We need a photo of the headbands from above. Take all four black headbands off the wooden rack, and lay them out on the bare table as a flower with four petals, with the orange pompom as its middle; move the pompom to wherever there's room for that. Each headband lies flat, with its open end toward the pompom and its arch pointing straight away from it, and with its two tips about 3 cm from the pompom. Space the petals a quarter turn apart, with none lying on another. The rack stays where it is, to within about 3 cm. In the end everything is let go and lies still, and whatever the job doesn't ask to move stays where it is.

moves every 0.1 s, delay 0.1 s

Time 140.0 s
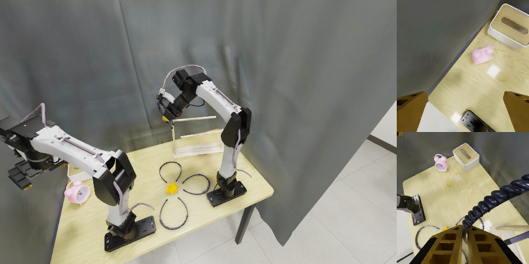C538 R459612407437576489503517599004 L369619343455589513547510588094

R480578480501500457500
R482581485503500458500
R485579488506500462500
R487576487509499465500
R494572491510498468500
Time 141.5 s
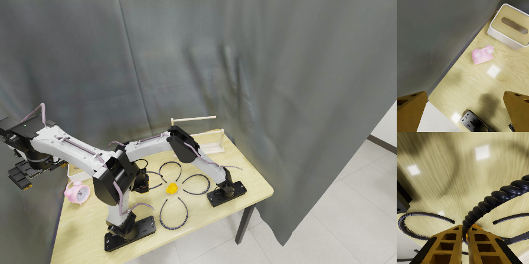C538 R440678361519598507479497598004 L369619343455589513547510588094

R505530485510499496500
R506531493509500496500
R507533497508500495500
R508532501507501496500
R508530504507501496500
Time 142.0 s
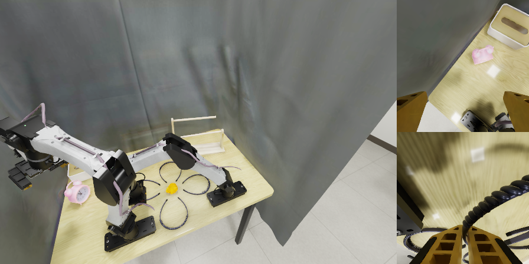C538 R439685353518598512477492597004 L369619343455589513547510588094

R508523506506501496500
R508519507506500496500
R508516507505500495500
R509515507505500495500
R508515507505500495500
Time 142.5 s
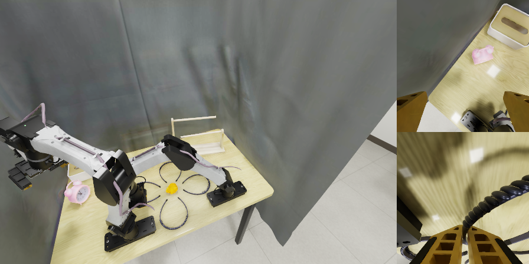C538 R439687353517598513478491597004 L369619343455589513547510588094

R508515507505500495500
R508513506504500496500
R505507504503500498500
R501502501
hold
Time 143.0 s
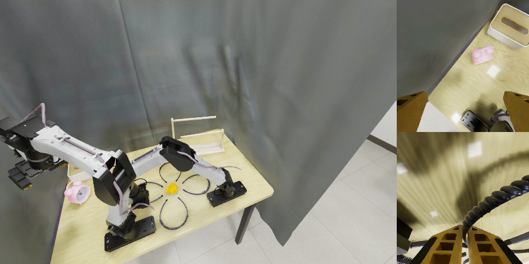C538 R442691355522596517478488597004 L369619343455589513547510588094

hold
hold
hold
hold
R500497500500500500540
R499494500500500501540
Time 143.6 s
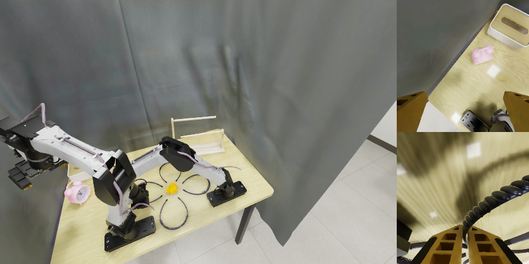C538 R441691355521596517478488597022 L369619343455589513547510588094

R499488502499500501528
R498482504499500502508
R497472507499501504500
R497462510498501505500
R497448514497503510500
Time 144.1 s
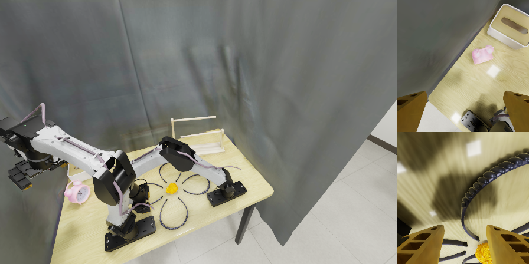C538 R443690356524595518477488597050 L369619343455589513547510588094

R496436520495506514500
R506425524494510517500
R518424525493512517500
R534424519493514517500
R543424514492516518500
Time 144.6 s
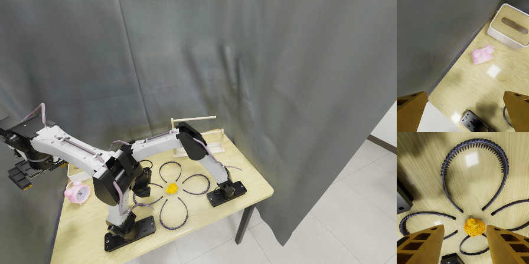C538 R446666364506599513491488599050 L369619343455589513547510588094

R552428511491518519500
R556432511491519520500
R559442511491520518500
R559450510491521517500
R553462508491520514500
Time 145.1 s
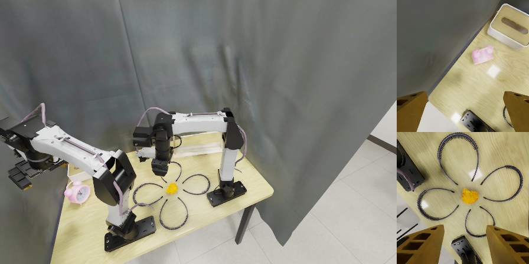C538 R469640369483598507515496599050 L369619343455589513547510588094

R548470507491519513500
R540479505492516510500
R535484504493514508500
R524491503493511503500
R517498502494510500500
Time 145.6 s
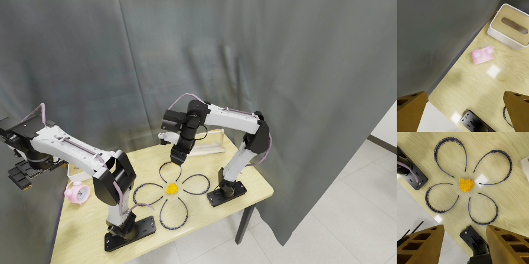C538 R483631372471596505535505594050 L369619343455589513547510588094

R510500500495506499500
R508499499496504500500
R507498499497502500500
R506498499497502500500
R506498499
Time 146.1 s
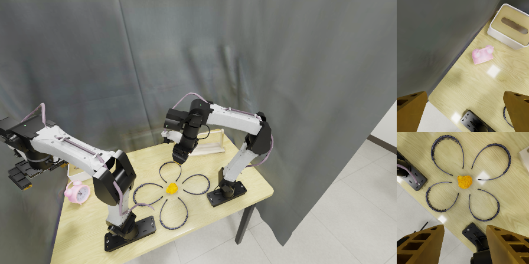C538 R484632372473596505539507592050 L369619343455589513547510588094

R506498499
R505497499
R503497499
R502498499
hold
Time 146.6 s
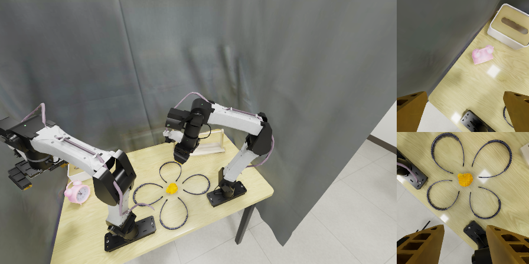C538 R486631372473596503540509591050 L369619343455589513547510588094

hold
hold
hold
hold
hold
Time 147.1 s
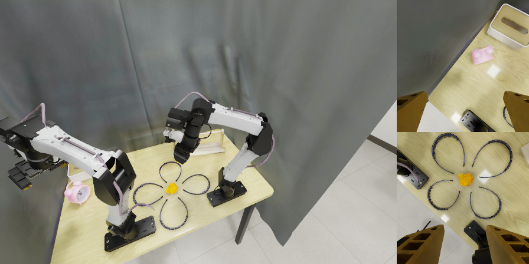C538 R486631372472596503540509591050 L369619343455589513547510588094

hold
hold
hold
hold
hold
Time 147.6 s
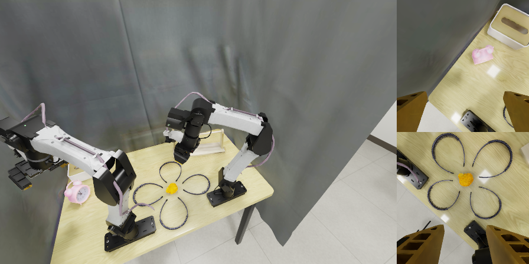C538 R486631372472596503540509591050 L369619343455589513547510588094

hold
hold
hold
hold
hold
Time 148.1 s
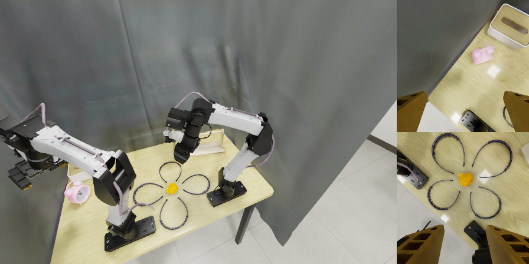C538 R486631372472596503540509591050 L369619343455589513547510588094

done
